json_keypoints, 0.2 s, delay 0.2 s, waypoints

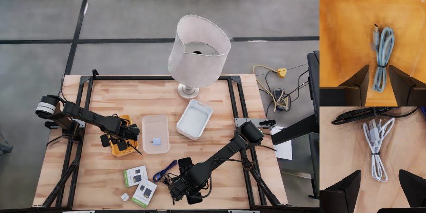R -239 -122 69, -1 1 -100, 98 21 -1, 49. L -18 206 31, 11 2 -99, -34 94 -2, 25. Camera -313 4 1036, 43 0 -90, 0 -100 0
{"right": {"points": [-237.7, -123.0, 188.6, -273.0, -128.6, 69.1, -205.9, -114.4, 68.3]}, "left": {"points": [-30.9, 204.2, 150.3, -25.4, 227.1, 30.5, -10.2, 185.2, 31.5]}}

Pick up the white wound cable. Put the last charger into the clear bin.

{"right": {"points": [-237.9, -121.9, 189.2, -273.8, -128.5, 69.7, -205.5, -114.1, 68.8]}, "left": {"points": [-60.5, 201.9, 219.0, -57.1, 231.6, 99.2, -37.4, 176.9, 100.3]}}
